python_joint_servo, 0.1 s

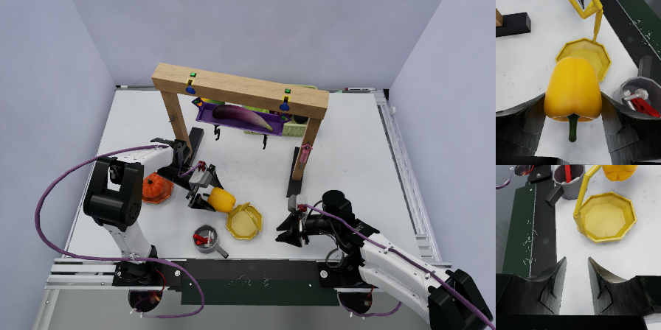R joints 35 44 8 7 -49 -10, 104 -84 75, 4 94 -32, 97 -11 -20, 31. L joints -14 101 59 -67 69 111, 208 104 90, -33 -88 -34, -93 36 -3, 68. Camera -172 21 944, 51 -1 -86, 0 -100 1
right.servo_j([0.603, 0.773, 0.138, 0.122, -0.860, -0.183])
right.gripper.move(0.031)
left.servo_j([-0.251, 1.755, 1.023, -1.164, 1.204, 1.944])
left.gripper.move(0.068)

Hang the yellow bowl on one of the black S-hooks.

right.servo_j([0.623, 0.779, 0.216, 0.174, -0.866, -0.244])
right.gripper.move(0.030)
left.servo_j([-0.252, 1.757, 1.022, -1.180, 1.205, 1.944])
left.gripper.move(0.027)
